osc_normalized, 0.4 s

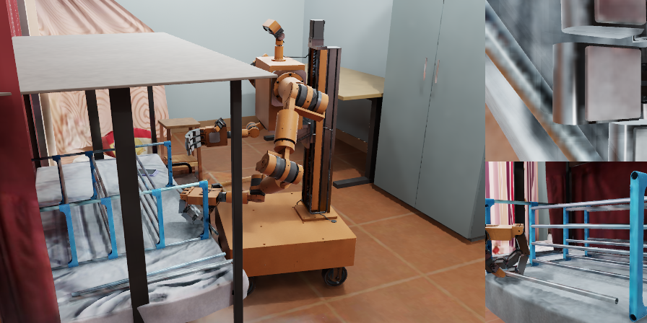R 321 -323 216, -5 99 12, -59 -12 80, 114, tips -130 -31 146, -225 -161 109, -204 -194 105, -174 -219 94. L 439 273 20, -15 -2 -99, 90 42 -14, 0, tips -139 69 118, -121 91 111, -67 84 91, -45 108 83. Base. Camera 586 2128 964, -17 -92 -34, -98 18 0

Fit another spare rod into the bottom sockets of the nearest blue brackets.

[0.000, 0.000, 0.000, 0.000, 0.000, 0.000, -0.99, 0.000, 0.000, 0.000, 0.000, 0.000, 0.000, 0.000, 0.000, 0.000, 0.000, 0.000, 0.000, 0.030, -0.006, -0.028, 0.000, 0.000, 0.000, 1.00, 0.000, 0.000, 0.000, 0.000, 0.000, 0.000, 0.000, 0.000, 0.000, 0.000, 0.000, 0.000, 0.000, 0.000, 0.000]
